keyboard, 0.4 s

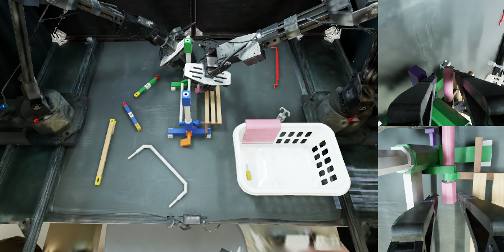R 16 627 504, -30 92 27, 95 31 -1, 22. L 9 629 593, 71 69 -16, 69 -72 -1, 21. Camera 674, -2 87 50, 100 2 0

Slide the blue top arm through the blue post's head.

R> d4 r11 x1 L> a1 w1 x1
